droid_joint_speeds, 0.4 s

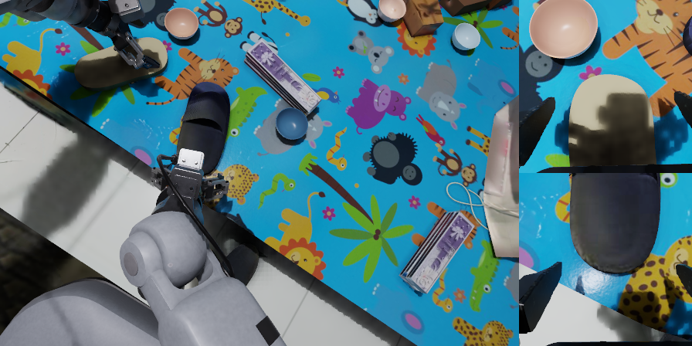R joints -26 75 -52 79 81 -26 48, 463 95 273, 45 20 -87, 40 -92 0, 99. L joints 22 -56 15 -41 -21 24 38, 637 335 277, 41 -28 -87, -56 -83 0, 100. Camera 367 -6 931, 25 -2 -97, 54 -83 16

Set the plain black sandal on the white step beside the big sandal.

[0.04, 0.08, -0.10, -0.20, 0.00, 0.10, -0.12, 0.00, 0.00, 0.00, 0.00, 0.00, 0.00, 0.00, 0.00, 0.00]
